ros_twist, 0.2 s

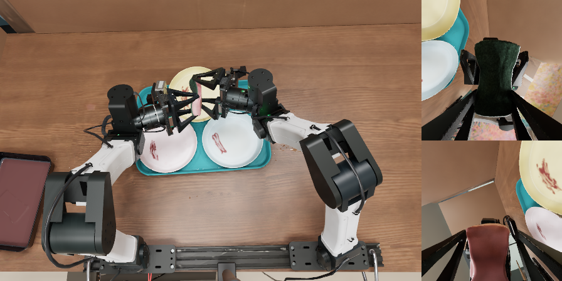R 422 80 173, 32 94 -13, -35 -1 -94, 80. L 369 84 194, 33 -94 -13, 37 0 93, 50. Camera 24 35 898, 33 2 -94, -2 -100 -2

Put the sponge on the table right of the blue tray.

right_twist: {linear: {x: 0.000, y: 0.000, z: 0.000}, angular: {x: 0.00, y: -0.01, z: 0.00}}
right_gripper: {position: 0.042}
left_twist: {linear: {x: 0.000, y: 0.000, z: 0.000}, angular: {x: 0.00, y: 0.00, z: 0.00}}
left_gripper: {position: 0.042}
